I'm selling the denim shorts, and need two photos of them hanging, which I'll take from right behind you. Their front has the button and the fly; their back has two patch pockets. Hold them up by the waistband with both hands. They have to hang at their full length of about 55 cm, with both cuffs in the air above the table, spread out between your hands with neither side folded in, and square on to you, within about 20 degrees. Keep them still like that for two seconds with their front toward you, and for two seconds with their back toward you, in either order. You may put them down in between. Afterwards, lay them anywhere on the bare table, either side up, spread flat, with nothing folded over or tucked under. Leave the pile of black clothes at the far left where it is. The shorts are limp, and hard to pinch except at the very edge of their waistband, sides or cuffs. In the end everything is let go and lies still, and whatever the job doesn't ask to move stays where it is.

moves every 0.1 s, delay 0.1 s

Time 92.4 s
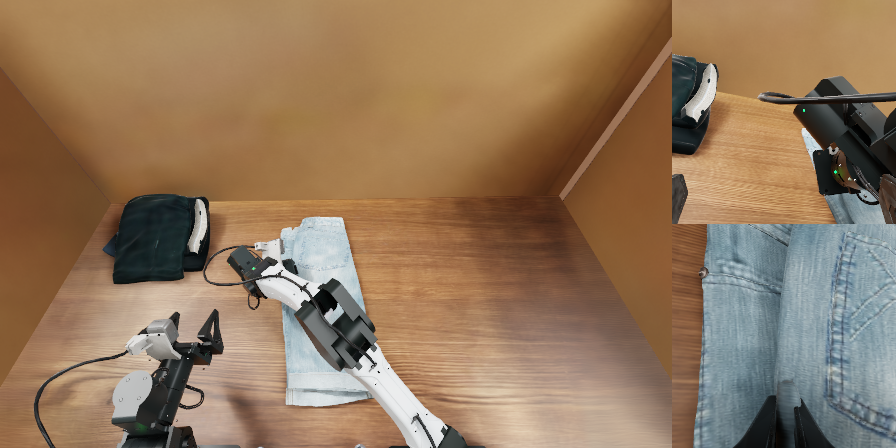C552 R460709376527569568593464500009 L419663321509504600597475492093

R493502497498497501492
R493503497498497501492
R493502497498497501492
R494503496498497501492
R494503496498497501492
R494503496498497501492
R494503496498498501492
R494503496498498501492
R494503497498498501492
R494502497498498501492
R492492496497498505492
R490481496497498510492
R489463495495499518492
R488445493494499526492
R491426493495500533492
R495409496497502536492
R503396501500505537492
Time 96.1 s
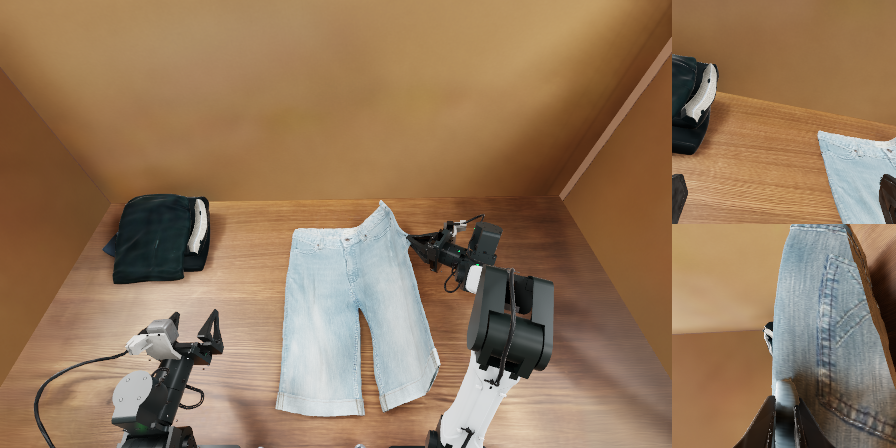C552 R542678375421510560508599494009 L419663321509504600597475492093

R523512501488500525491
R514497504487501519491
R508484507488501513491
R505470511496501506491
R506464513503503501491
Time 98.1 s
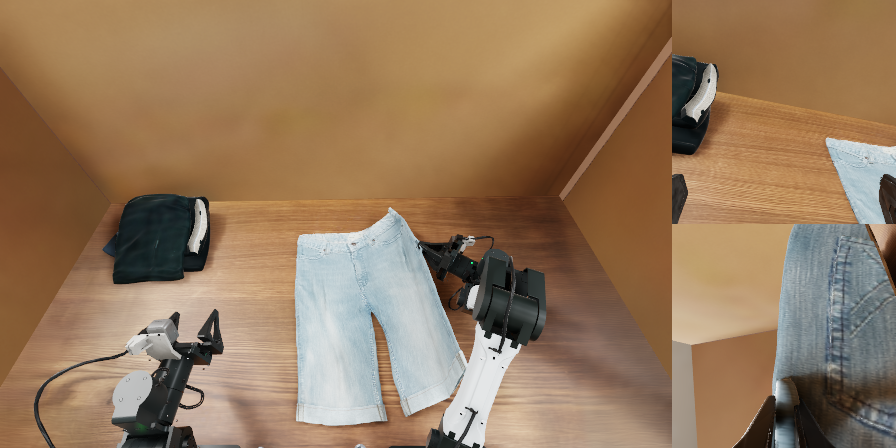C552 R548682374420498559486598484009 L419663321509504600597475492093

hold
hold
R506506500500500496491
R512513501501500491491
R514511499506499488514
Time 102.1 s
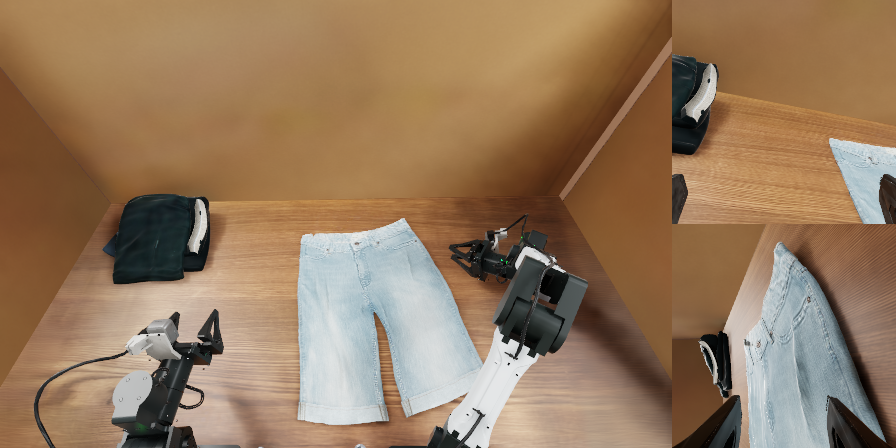C552 R573693376428536560537592488041 L420662322510503599597476491091

R489500514505494484500 L520521539483500503488
R486501518506492479500 L520521547481497505490
R480500522508490474500 L521515554482496506486
R478502523509489472500 L522512557483496507490
R480503523509489470500 L523510558484496506486
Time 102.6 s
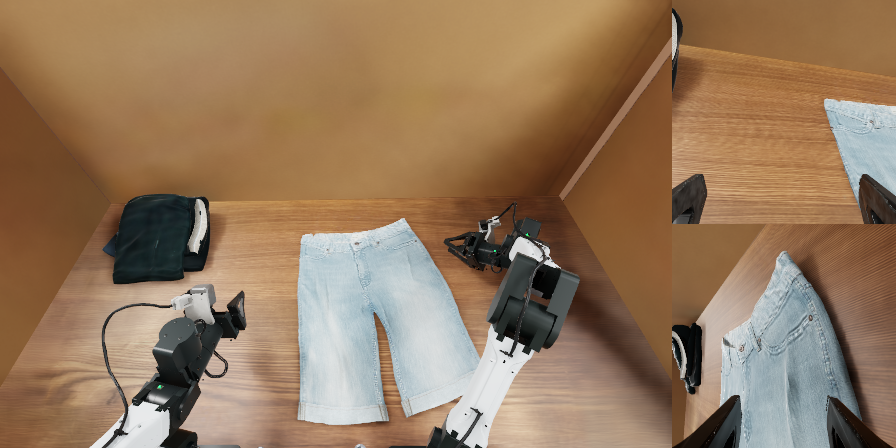C552 R569693382432547557557582500041 L433675341513535593598481493070

R483500524510489469500 L525507559486496505490
R483500524509490469500 L526509558485497504486
R483501523509490469500 L527511558485497504490
R483502523509490469500 L529510559485498503488
R485501524509490469500 L531510560485498503492
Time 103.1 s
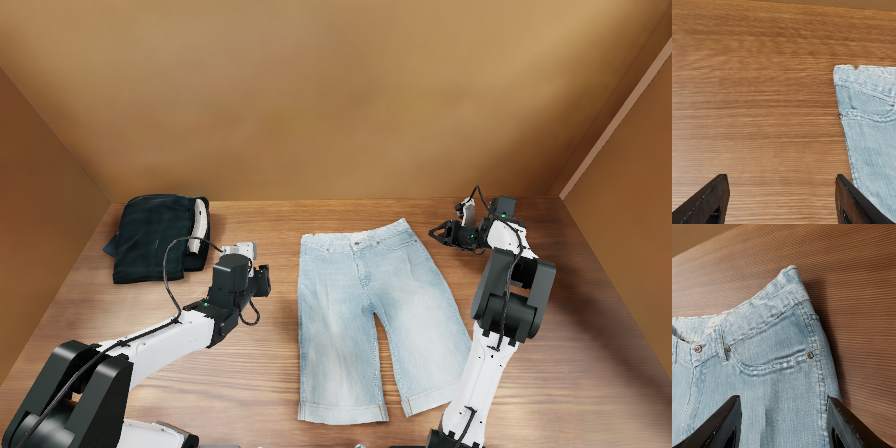C552 R562692392444563554581556519041 L445684364508561579600491497047

R486501524509490468500 L531511560485499503495
R486502524509490468500 L532511560486499503500
R486505522508491470500 L532512560486499503500
R487506521507491471500 L533513559486499503500
R490506519507493474500 L530511552488499502500
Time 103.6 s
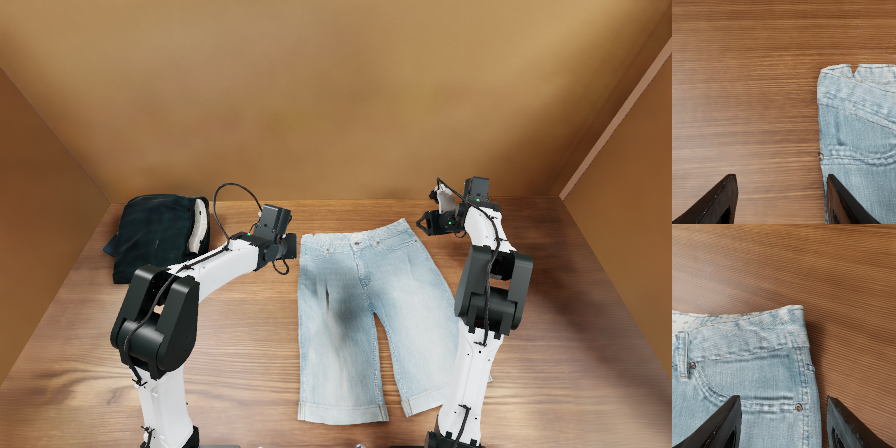C552 R556691401460573555590522537041 L458692387502582558600499498043

R492504517506494477500 L526509545491499501500
R496503512504497484500 L518504528496499499500
R499501508503499489500 L512501516
R500501505502500493500 L507500504
R499500504501501495500 L506500502
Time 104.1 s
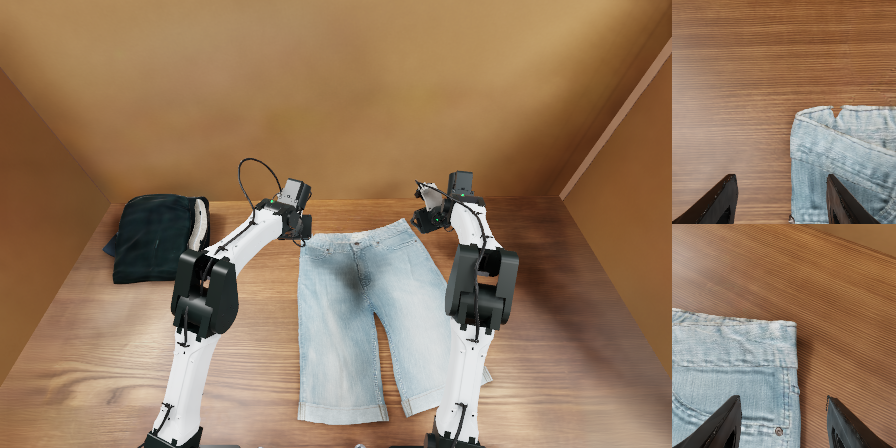C552 R555692404469577556590505543041 L464694398499586551600501499043

R498500504501501496500 L506502501
R497499504501501496500 L506502501
R496499504501501497500 L505503500
R496499503 L504504499
R498499502 L502503500
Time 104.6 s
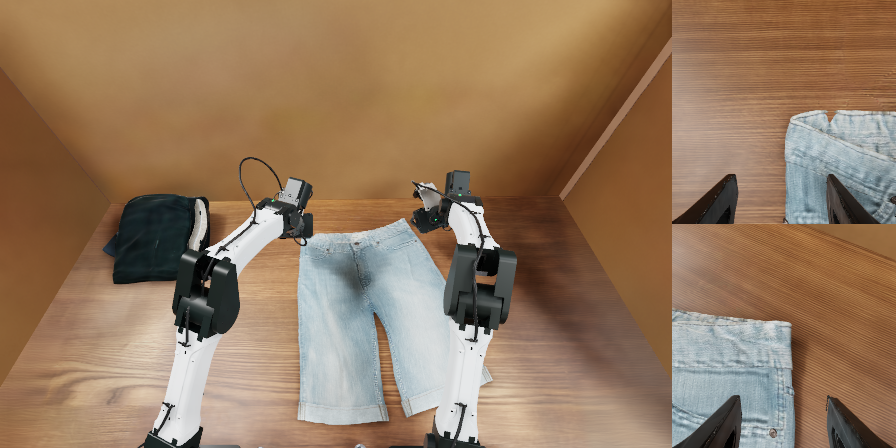C552 R554692405472578556590502543041 L465694399500586551600501499043

hold
hold
hold
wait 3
R497511506 L500511503
R494521511 L500522507
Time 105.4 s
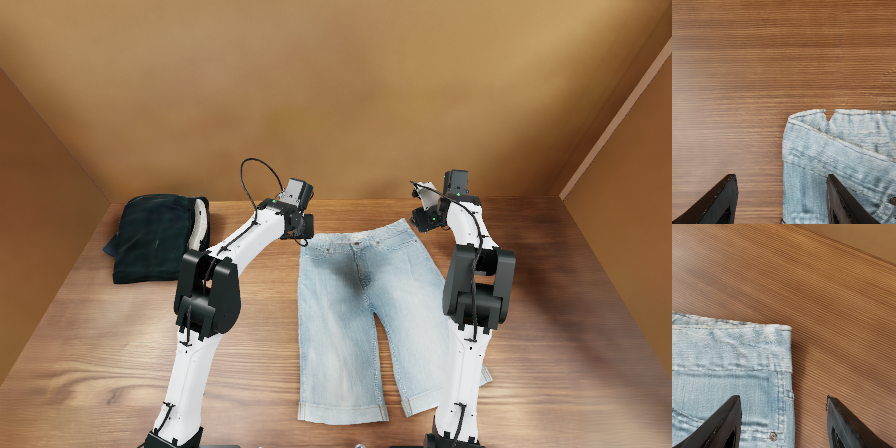C552 R554692406473577557591501542041 L465695399500586551600500500043

R494522508 L500522506
R492524505 L499524505
R493519507 L499519506
R494516509 L498518507
R495515507 L497518505
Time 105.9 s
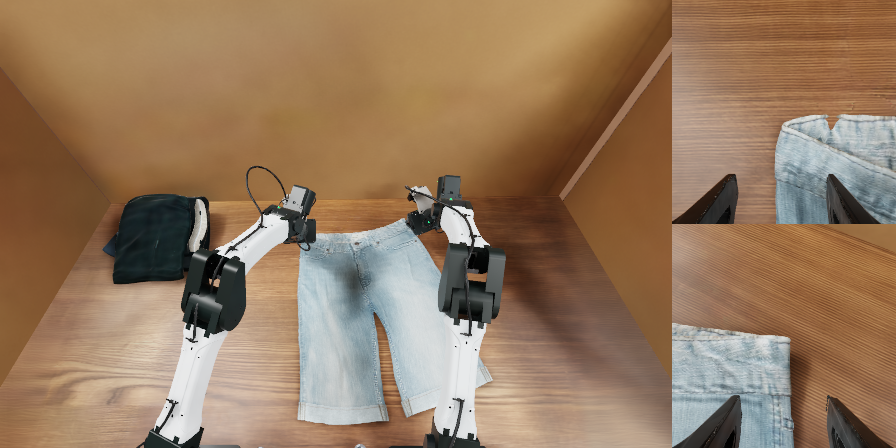C552 R552701410473578557591501542041 L466703401500586551600500499043

R496512504 L497514504
R497510502 L496511503
R498508501 L496509503
R498509501 L496511503
R497511499 L495513501
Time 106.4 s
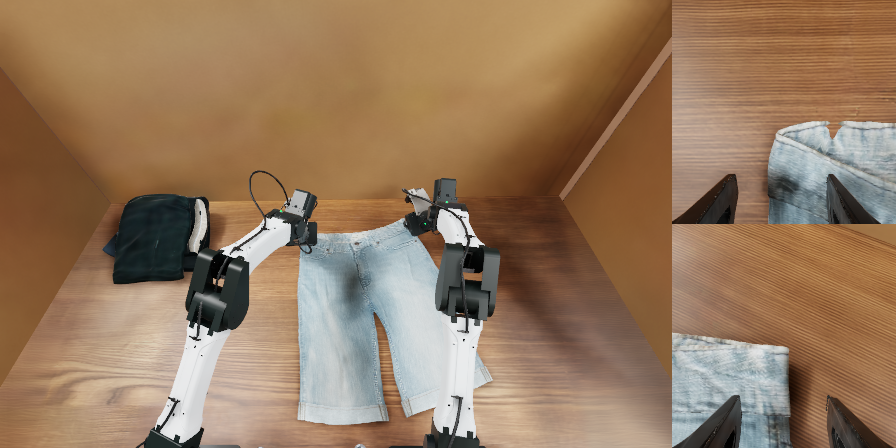C552 R552704412473577557591501542041 L467707402501586552600500499043

R497513498 L495515499
R497513497 L495514499
R497512496 L494512499
R498512495 L493513497
R498513494497499501500 L494513496
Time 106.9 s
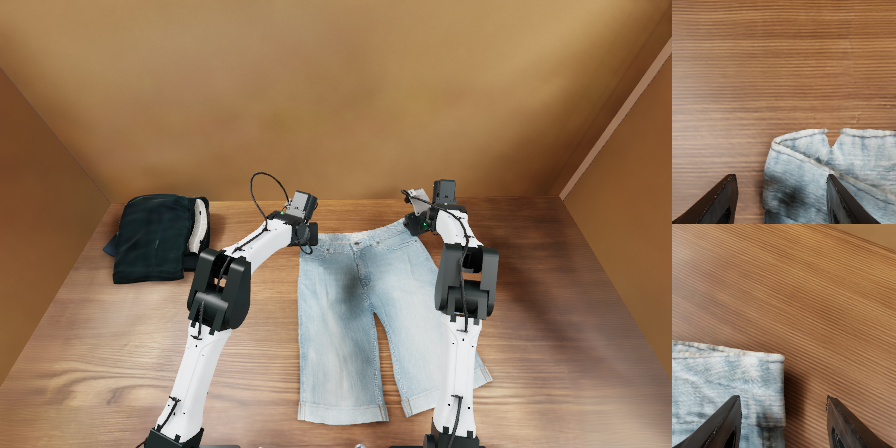C552 R552705413473576559591500542041 L467708403501585552600499499043

R497512494497499500500 L494512496
R497510494 L494511496
R497510494 L494512496
R498510494 L495511495
R498509494 L496510495
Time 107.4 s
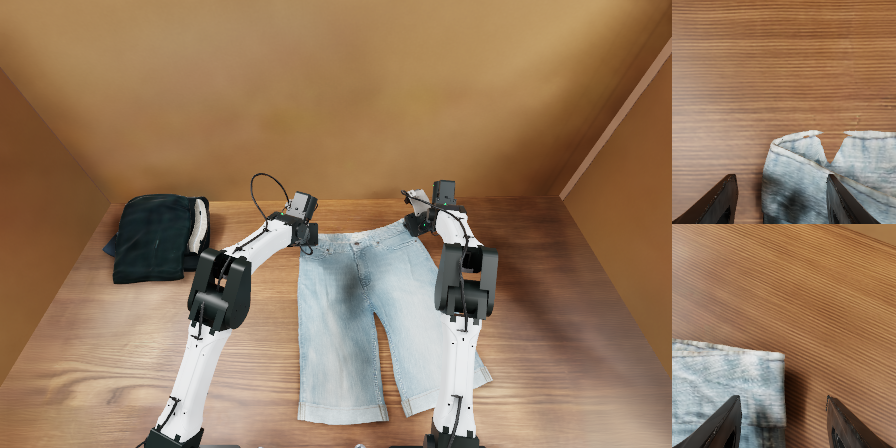C552 R552706413473577558591500542041 L467709403501585553600499499043

R498509494 L495509495498500502500
R498508495 L495509495
R498507495 L496508495498500502500
R498506496 L496507495497500502500
R498505496 L496507495497500501500
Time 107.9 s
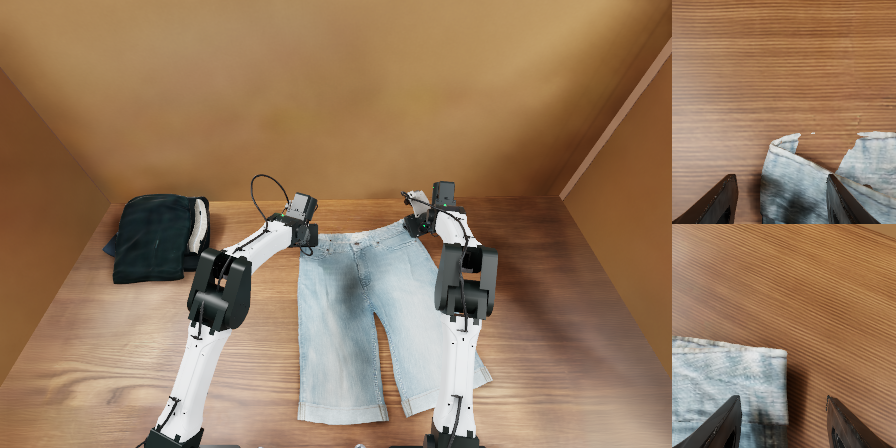C552 R551707412473577558591501542041 L467709403501584554600499499043

R498504497 L497507495497500501500
R499503498 L497507496
R499502498 L497506496
R499502499 L497506496
R499502499 L497506496
R499502499 L497506496
L497506496
L497506496
L497506496
L497506496
L497506496
R499504500 L497506496
R500507500 L497506496
R500510499 L497506496
R500510499 L497506496
R500509499 L497506496
R500509499 L497506496
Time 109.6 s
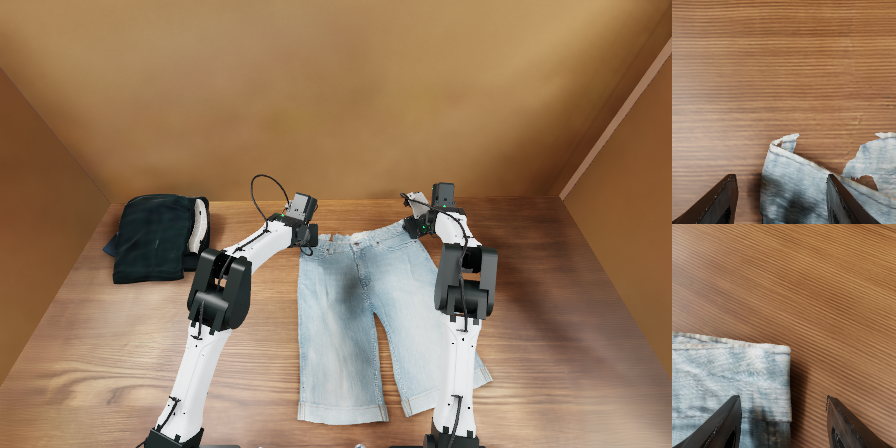C552 R551708412473577557591501542041 L467709403501585553600499499043

R500509499 L497506496
R499509499 L497506496
R500509499 L497506496
R500508499 L497506496
R500508499 L498506496
R500508499 L498506496
R500508499 L497506496
R500508499 L497506496
R500508499 L498505497
R500508499 L498506496
R500508499 L498506497
R500508499 L498506497
R500508499 L498506497
R500508499499500501460 L498505497498500501460
R500508498499500501460 L498506497498500501460
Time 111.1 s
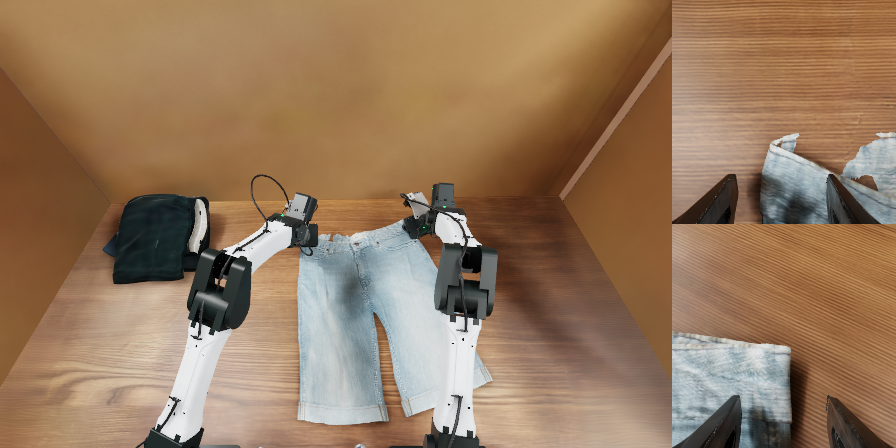C552 R550708412470576558590502544017 L467709403501584554600499499018

R505509499498502499483 L495507497498500502482
R503509496497502500492 L502507497499501500492
R503507498498502499492 L502507497499501500492
R503506498498501500492 L501507497498501501492
R502505498 L501507496
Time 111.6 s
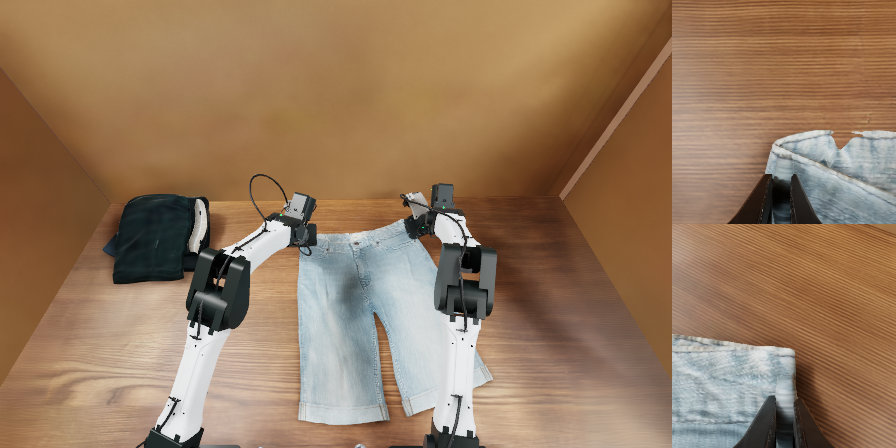C552 R550709413471576558590500544009 L466709403500585553600500499009

R502505498 L501505498
R502505498 L501506498
R502505498 L501506498
R502505498 L501506498
R502505498 L501506498
R502505498 L501506498
R502505498 L501506498
R502505498 L501506498
R502505498 L501506498
R502505498 L501506498
R502505498 L501506498
R502505498 L501506498
R501493495501502501492 L499494497502500501492
R500481493505503502492 L497483495506500501492
R498470490508503502492 L495472493508501502492
R497460488509503503492 L494461494510501503492
R497446489512504503492 L493447497514502503492
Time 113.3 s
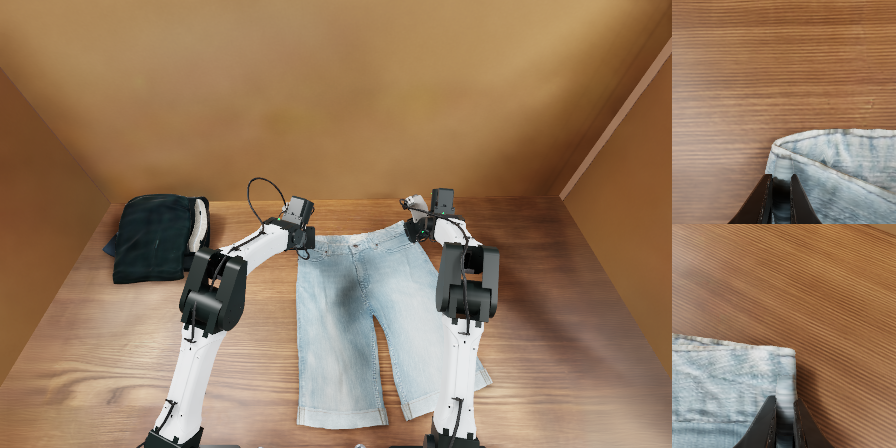C552 R549708409471573562590499544009 L464709399501584555600500498009

R498431492516504504492 L492432501519502503492
R498413493521505504492 L492412503524502504492
R501415502520504503492 L495415510523501503492
R504420510518504503492 L498422515520499502492
R506426516517503502492 L499437517517498500492
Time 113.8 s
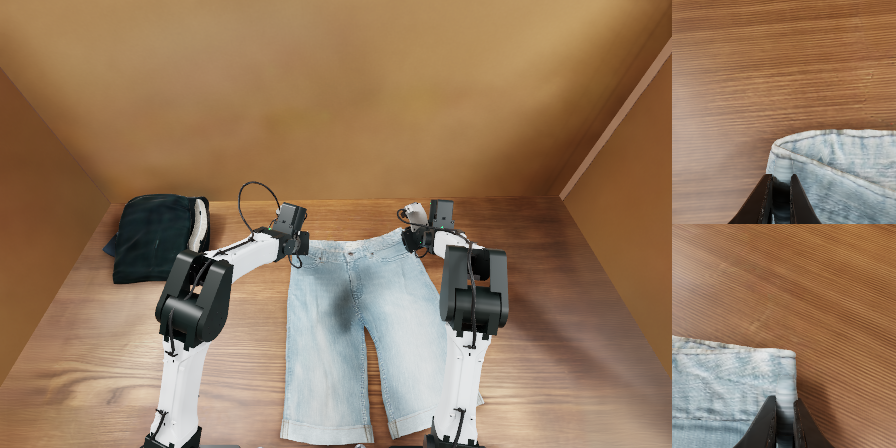C552 R546703401471569566591499541009 L462701395501578562600504494009

R504412510522503502492 L496425513521498501492
R504412510522503502492 L497424513521498500492
R505414512520503502492 L497425514519498500492
R507422515518503502492 L499431516518497500492
R507429515517503501492 L499439515516497499492
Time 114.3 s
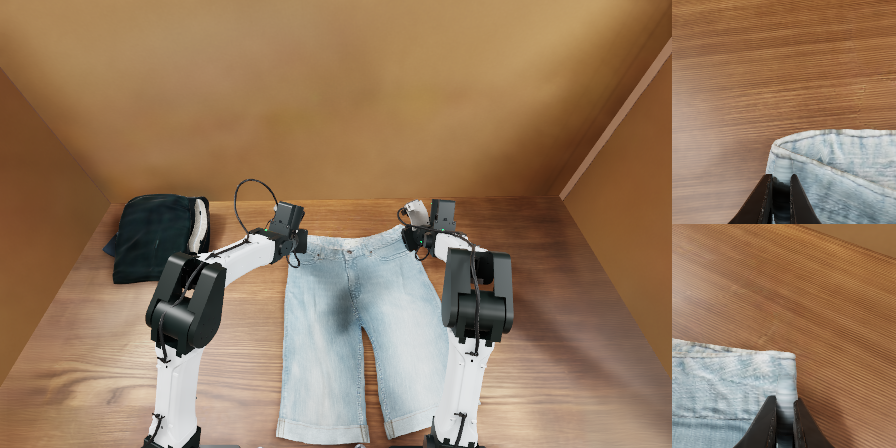C552 R545699400471566570591497541009 L461696394501575566600506493009

R507430515516503501492 L499442515515497499492
R508429515516503501492 L500441515515497499492
R504410507523504502492 L497422510521498499492
R502420505521503502492 L497432508519498499492
R499422492520503503492 L493431497519499500492
